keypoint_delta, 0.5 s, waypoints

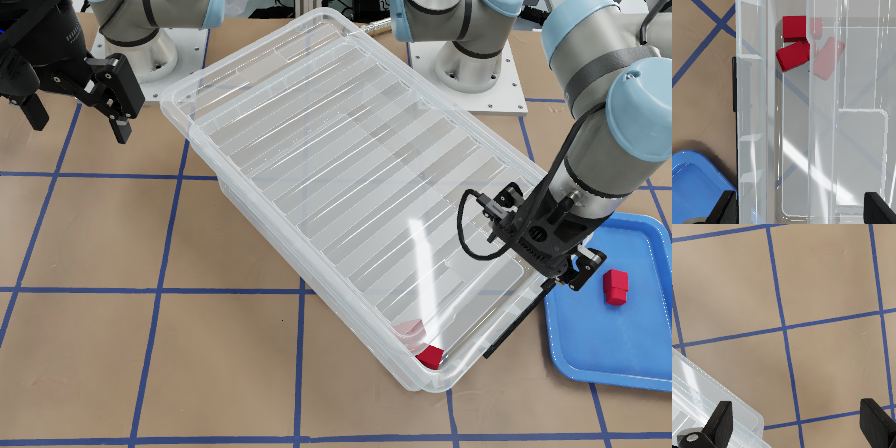R -251 426 353, -3 100 -6, -99 -2 13, 87. L 287 590 290, 0 100 0, -68 0 74, 87. Camera 805, 5 87 50, 100 -6 0

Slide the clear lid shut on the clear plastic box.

R498516520515494504515507506 L499519499501501499500501499
